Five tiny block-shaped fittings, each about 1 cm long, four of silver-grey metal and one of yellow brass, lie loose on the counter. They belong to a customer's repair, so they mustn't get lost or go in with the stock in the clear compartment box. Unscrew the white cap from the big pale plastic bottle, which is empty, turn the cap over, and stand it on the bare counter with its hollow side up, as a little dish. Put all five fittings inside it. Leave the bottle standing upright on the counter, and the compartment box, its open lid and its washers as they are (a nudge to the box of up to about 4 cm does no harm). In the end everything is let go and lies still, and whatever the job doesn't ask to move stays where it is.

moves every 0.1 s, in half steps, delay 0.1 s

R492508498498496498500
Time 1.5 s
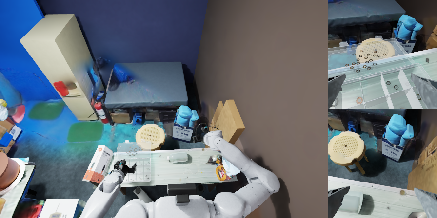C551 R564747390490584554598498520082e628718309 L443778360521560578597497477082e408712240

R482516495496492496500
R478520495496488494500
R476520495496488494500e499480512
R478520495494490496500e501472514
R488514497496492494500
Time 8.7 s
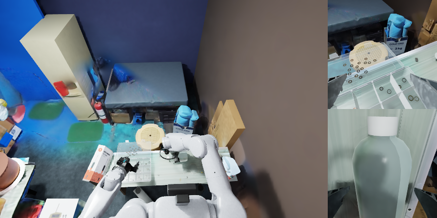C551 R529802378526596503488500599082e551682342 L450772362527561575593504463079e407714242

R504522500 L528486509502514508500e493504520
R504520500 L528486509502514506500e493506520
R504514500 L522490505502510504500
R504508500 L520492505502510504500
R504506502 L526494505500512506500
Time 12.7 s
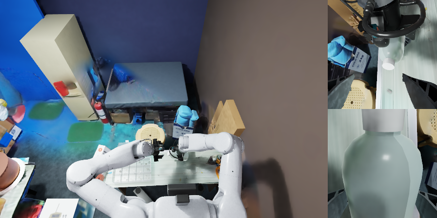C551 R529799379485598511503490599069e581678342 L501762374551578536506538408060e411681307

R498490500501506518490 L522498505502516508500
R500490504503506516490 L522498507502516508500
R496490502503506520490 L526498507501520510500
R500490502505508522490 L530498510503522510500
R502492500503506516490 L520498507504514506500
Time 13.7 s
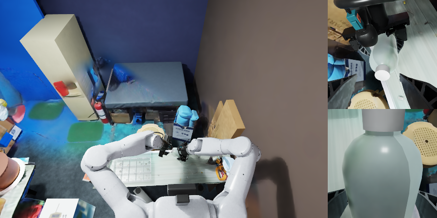C551 R528795380453586520518487598069e601683336 L513762377546586521468538413054e427673321

R502496502503508524490 L526502507501522510500
R504496504503510524490 L526504507503524512494
R502494504505510528490 L528506507503526514494
R502496502503508522490 L526504505501522510500
R502498504503510522490 L524504507501522510500
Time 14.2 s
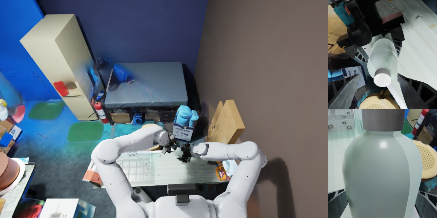C551 R528794381436572526527489596069e610689332 L519763378541591513446535423048e438670328

R498494508507510528490 L524506507503526514500
R502500504505508522490 L522504505503520510500
R504502504503508522490 L520506505501520510500
R500496506505508526490 L518508505501524512500
R504502504503508522490 L520508505501522510500
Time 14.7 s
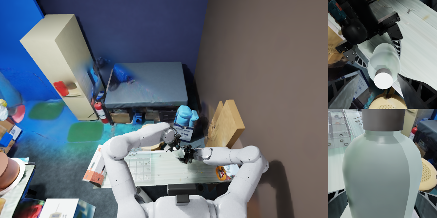C551 R527794381423553534536492593069e614698330 L525764380532595506427529438048e448670332

R502504504503508520490 L516508505501520510500
R500500506505508522490 L514510505501522510500
R500502504503508522490e509542488 L516510503501520510500
R502502502501506514490e508530490 L510506503502512506500
R502502502503506514490 L508506502502514506500
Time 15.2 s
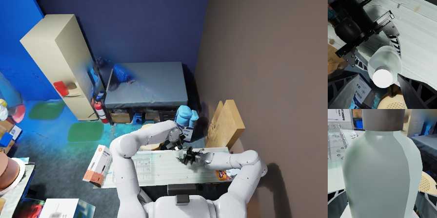C551 R527795382417540540542496591069e616706328 L527766380525597502416523451048e457670335

R500500504505506518490 L506508502502518508500
R500504502503506518490 L510510501501518510500
R498504502501506516490 L508510500502514508500
R498502502501504510490 L506510502502516508500
R498504502 L502510502501518510500
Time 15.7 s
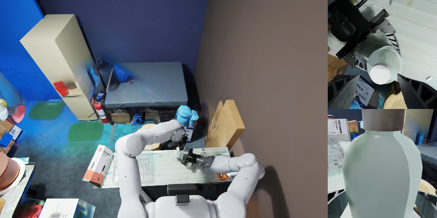C551 R528796382415527545547500588069e616713327 L529768381518598501408517466048e463671336

R496500504 L504510500501518510500
R496498504e506514490 L504510500500516508500
R496498504e509514488 L502510500501518510500
R504500506 L500512502501520512500
R502500504 L502512500501522512500
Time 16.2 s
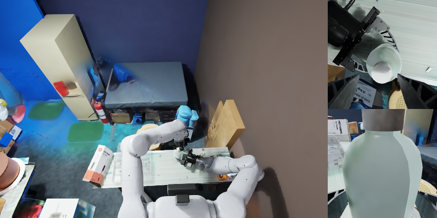C551 R527797382415526545546500589069e616715326 L530770381510599499402510480048e468672337

R502500504 L500512502503526512500
L500510500501530514500
L500508498501518510500
L502504500502506504500
Re506506492
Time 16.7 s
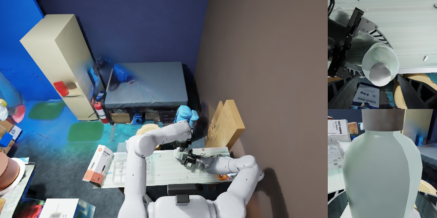C551 R527797382415526545547500588069e616716326 L530772381501600500400501500048e474673338

Re506506492
hold
hold
hold
L498512502
L496524504
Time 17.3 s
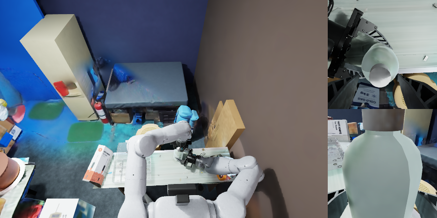C551 R527797382415526545547500588069e616717325 L530772381500600500400500500048e475674338

L496526500498500500495
L498522498498500500495
L500514500500500500494
L502508498
L502502500500498500495e512492497
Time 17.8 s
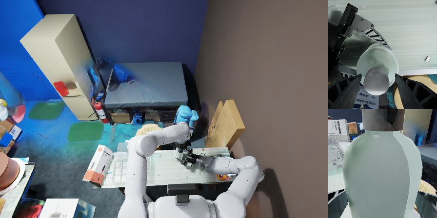C551 R527797382415526545547500588069e617717325 L529777382500600500400500501041e475676339

L502502500e512490495
Re506508492 L498500502502500500476
Re506508490 L500500500500500500478
L500500500500500500486
L500500500500500500486
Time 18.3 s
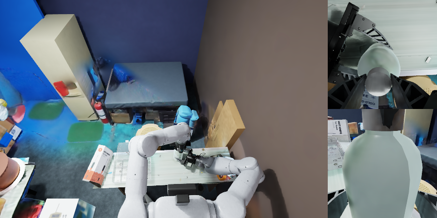C551 R527797382414526545547500588070e617718324 L529778381500600500400500500030e476675338

L500500500500452500486
L500500500500404500490
L500500500500392500490
L500500500500392500490
L500500500500392500490e504502500
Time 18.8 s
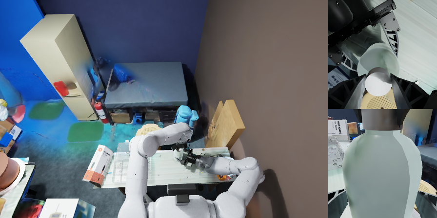C551 R527797382415526545547500588070e617718324 L529778382500600500422500438030e477676338

L500502500500392500490e500504502
L500500502500424500490
L500498500500454500490
L500496500500462500490
L500496500500464500490
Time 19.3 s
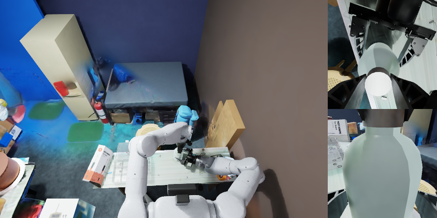C551 R527797382415526545547500588070e617718324 L529777381500600500484500401030e476677339

L500490502500462498490
L502486502500462498490e504484494
R500502500500500500514e504508492 L502480500500466500490e510474491
R500502500500500500513e504508492 L498472502502470502490
R500502500500500500510 L500476502502476500490
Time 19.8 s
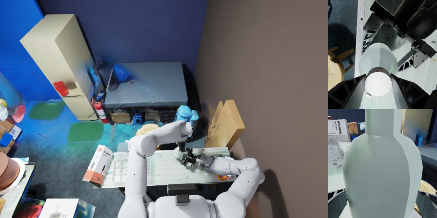C551 R527797382415526545547500588080e618718323 L529773381500600500521500402030e475674338

R504498498 L498476500504492492490e489468487
R504494498 L498474498509504484490e477452481
R506494496 L484470501511506487490
R504496494 L486476497507504488490
R510492493 L492482496506504490490
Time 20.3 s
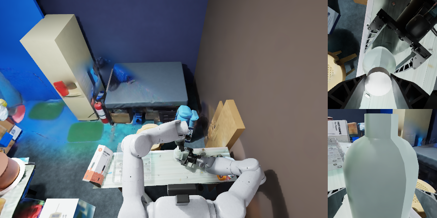C551 R528796382415526545547500588081e619718322 L529767381510599505522502403030e469667335

R517486489 L496486496506504490490e489468481
R521482489 L494486494505504490490e493466480
R523482489 L486486499506502494490
R523482489 L490488497504502494490
R523482489 L492488496504502492490
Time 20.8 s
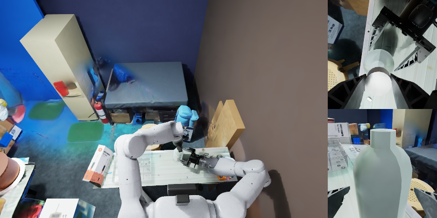C551 R532792380415526545547500588081e623715319 L528763380518598509519505402030e464662332

R521480489 L492488496504504492490
R514488493 L494490498504502494490
R508484494496500504500 L496492498504502494490
R504476494494498506500 L496492496504502492490
R504470496494498506500 L492490496505502490490
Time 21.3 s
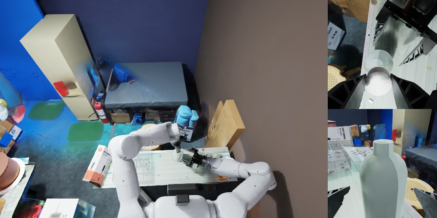C551 R536788377414525544546503589081e626712315 L526761379525596512517508402030e458660329

R504466498494498508500 L492490494505504490490
R504466498496498508500 L490490495506504490490
R504468498496498508500 L490492495506504490490
R502472498496498506500 L490494495504502492490
R502472500496500506500 L494496498504502494490
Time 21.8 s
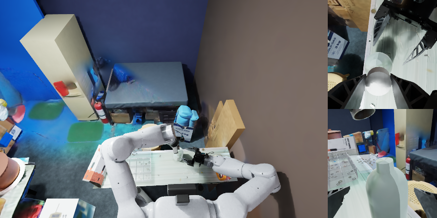C551 R537781376412522541544511589081e629709312 L525759377534593515514511402030e450659327

R500470500494498508500 L494498498504502492490
R500468498494498508500 L494498498505502490490
R500466500496498508500 L494498498505502490490
R498466498496498508500 L494498498506502492490
R498468498494498508500 L494500498506504492490
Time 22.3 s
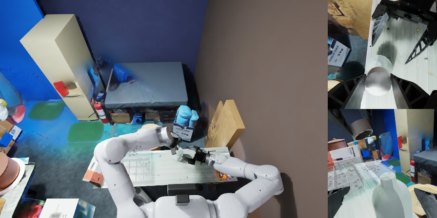C551 R537774376410519539542519589081e631707309 L524758376541589518513514402030e444660325

R500472498494498506500 L494500498504504492490
R500472498496498506500 L494500498502502492490
R498468498496498508500 L494500498504502492490
R496468498496498508500 L494502498505502490490
R496468498494498508500 L494502496505502490490
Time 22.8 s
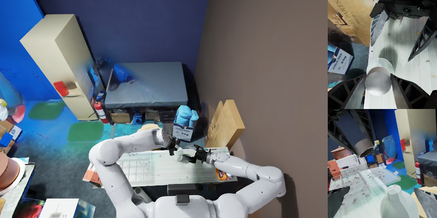C551 R536767375408515536539527588081e632706307 L524757376549585520510518402030e439662323

R498466496494498508500 L494502498504502492490
R498466498496498508500 L494502496504502492490
R498472498496498506500 L494502498502502492490
R496472496496498506500 L496502496502502492490
R494468496496498508500 L496502498505502490490
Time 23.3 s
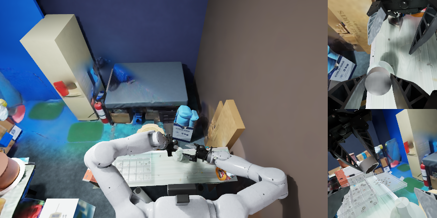C551 R536760374407511534536534587081e633704305 L523757375556580522509521403030e434664321

R494466496494496508500 L494504496505504490490
R494468496494496508500 L494504496504502492490
R494466496496498508500e507504484 L494502496504502492490
R494468494494498508500e507504484 L496502496505504490490
R496476494494498506500 L494504498502502492490
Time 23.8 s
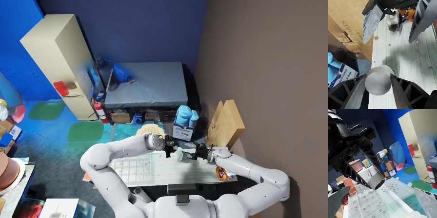C551 R534752373405506532532541585081e634704303 L522756374563574524508525403030e429666319

R490480492494496508500 L494504498505502488490
R483478489489496513500 L494502496509506484490
R477482485487496515500 L492506494509506482490
R479488485492494510500 L494506496505502486490
R483504489489494511490 L492506496505504484490
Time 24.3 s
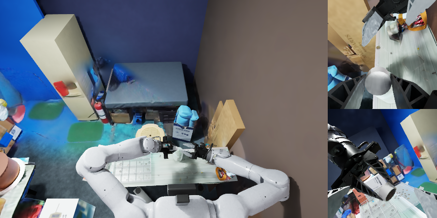C551 R531747371404500529525552582081e634705304 L521756374574563525507530405030e423672317

R484516491485494517490 L494504496511508481490
R484524491485494515494 L490508497509504480490
R486526493485494513493 L492508496507504480490
R488522493485494515494 L492506498509506480490
R490522494487494515500 L492508498509504482490
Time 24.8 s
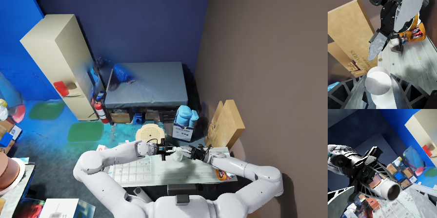C551 R528751370404489526513565575067e630709309 L521756372586545525506539408030e418679315

R492516496492496510500 L494508500505502490490
R492514498492496510493 L494506500505504488490
R494510498489496511493 L496502500507506484490
R492514496487496511500 L494506500507504486490
R492512496489496511500 L496504500507502486490
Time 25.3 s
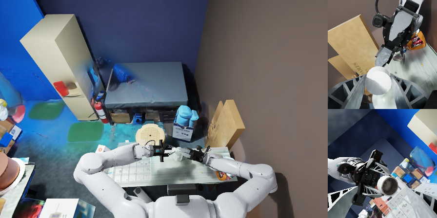C551 R527754369405482525505572569061e627713313 L520757372591534523506543410030e417684315

R494508498494496508500 L498502500502500492490
R494506498494496508493 L498502500502502492490e507500510
R496504498492496510493 L498496500507504488490e509502512
R494508498490496509500 L496504498507504488490
R494508498491496512500 L496504498507504488490
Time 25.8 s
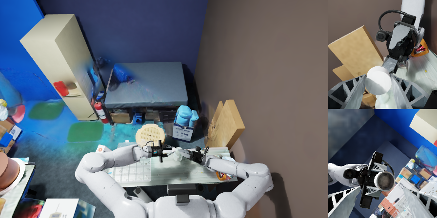C551 R526757369406476525497578563054e625717316 L519756371595522522509548413030e417687317

R494508498494498510500 L496502498505504490490
R494508498490496509494 L498500502
R494506498487496513494
R494508498487496515500 Le510492508
R494508496489496513500 Le510490508
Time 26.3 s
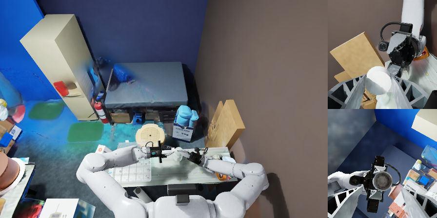C551 R525758369408469525488582556049e622721317 L519756371596517520509549414030e417689318

R492504500487496515500
R490500499485494519500
R490502497487494515500e488532495
R492502498494496508500e497522490
hold
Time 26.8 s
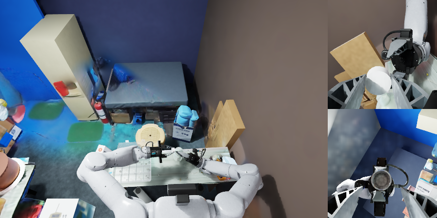C551 R524759369412461525475585546049e618726318 L519756371596517520509549413030e418688318

hold
hold
hold
hold
hold
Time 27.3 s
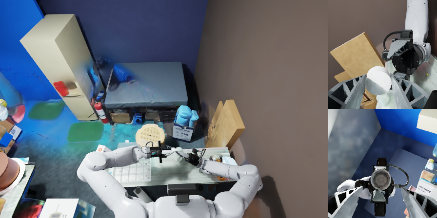C551 R523759369412460525475585546049e618728318 L519756371596517520509549413030e418688318

hold
R490494503
R480488505
R474482505
R482484505
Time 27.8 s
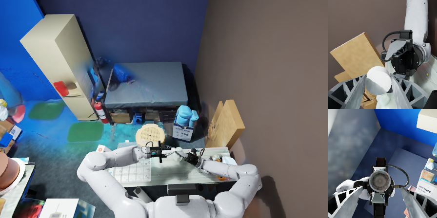C551 R521758369412461525475585546049e618728318 L519756371596517520509549413030e418688319

R482486505
R480488507
R484488503500500502491
R492492502500500500491
R496496502500500500470
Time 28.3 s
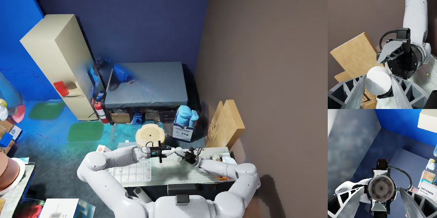C551 R517756370412460525475585546043e617728320 L519756371596517520509549413030e418688319

R498496502500500500474e502508492
R498498502500500500485e502508492
R500498500500502502485
R500498500500500502485 L502502498500500500519
L500500498500500500519
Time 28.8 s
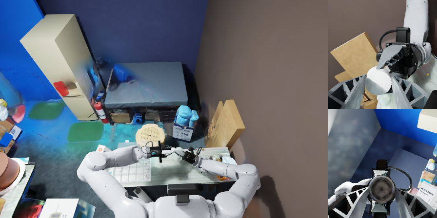C551 R517755371412460525475585546030e617728319 L519756371596517520510549414032e418688318

L498500498500500500513
L494500498
R510504503 L482498497
R522506503 L474494497
R530506506 L470494496
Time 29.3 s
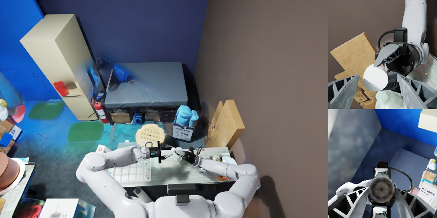C551 R518755371412460525474585545030e617728319 L517756370596517520509549413047e417688317

R522506505 L480494497
R512512493503502490490 L480504503496496504500
R509516482505500484490 L478512505492492508500
R513514479505498484490 L474514507490490509500
R513514481505500484490 L474512505490490509500
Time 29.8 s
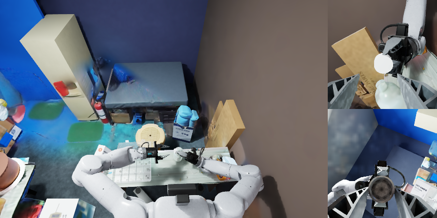C551 R521758369409466524480586547030e620726317 L511757371595522523511546412047e415686314

R511512485505500486490 L478510507494492510500
R507514484505500486490 L484514507494492508500
R503518482505500486490 L487518511492490508500
R501520480505498484490 L488522509490490509500
R501522480505498484490 L488522509489492511500
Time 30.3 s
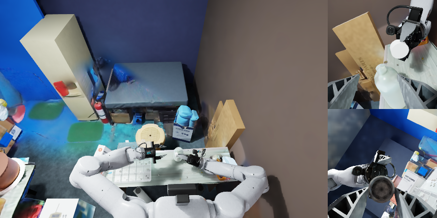C551 R522764364405479522493586551030e624722314 L506762373590533529515539409047e414684312

R503516484505500486490e513496483 L490520509492494510500
R505520484503500486490e513496483 L490520509492492508500
R507522484503500486490 L489522511492490510500
R505524484505498484490 L491524512491490512500
R505522484505498482490 L491522512489492511500
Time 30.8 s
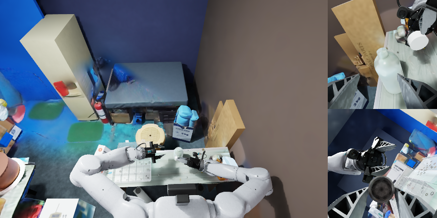C551 R522769360403490520503584554030e626721311 L503768375585543532519533407047e415683313

R503516488505500486490 L494516508492494508500
R505516490505500488490 L494516510494492508494e502502502
R507522488505498484490 L492524510491490512494
R507526488505500482490 L494522510490490509500
R507524488505500482490 L495522512490490509500
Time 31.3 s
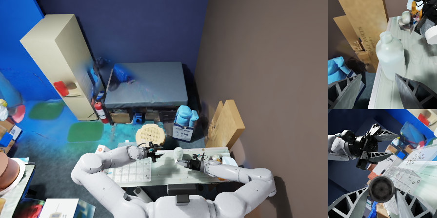C551 R523775357402504519514580558030e628718310 L501773378577553534523526406042e416682314

R504514492505498490490 L498514508494494508500
R506514494505498488490 L498514508494494508495
R506524492505498482490 L494520510489490511495
R508524490505500480490 L495522512487488513500
R506520490505500482490 L497518512492490510500
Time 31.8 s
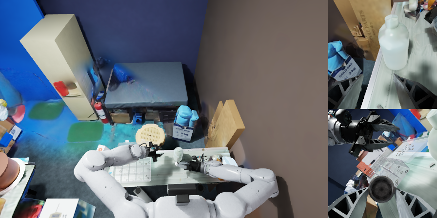C551 R524782355404519519527574562030e630716308 L499780380568565535530519407038e420680318

R508520490505498482490 L497518512492492510500
R508524492507498480490 L494526510487488513500
R508526492507498478490 L495524510487488515500
R506516492505498484490 L498516508492492510500
R506516494505498484490 L498516508490492509491
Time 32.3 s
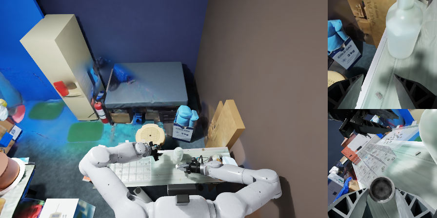C551 R526787353408533518537565566030e631713307 L498785382558574534537513408038e424679322

R508524494507498476490 L495524510485486515491
R508524492507498476490 L499524510487488515500
R508520494507498476490 L500522508487488513495
R508520494507498476490 L498522508485486515500
R504514494507498480490 L500518508487488513500
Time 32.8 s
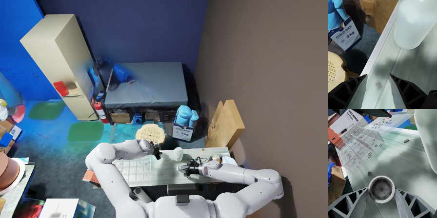C551 R528794352416551520548552571030e632711306 L496791383544585530547507412026e430678326

R502510496505500486490 L502512506494494510500
R504510496505500486490 L500512504492494510500
R506514496505498482490 L498514504489490511500
R504512496505498482490 L500512506491490512500
R500510496505498484490 L502512504492492510500
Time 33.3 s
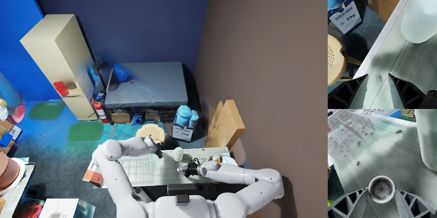C551 R530798352426563522555540573030e632710306 L495795384532591524554503416025e437679331

R498506494502498492490 L502508504494494506500
R498506496503496490490 L500508504494494506500
R502510496505498486490 L500510504492492508500e531496514
R498506496505498486490e498506502 L502508504492492510500e537494516
R498508494503498486490 L496508504493494512500
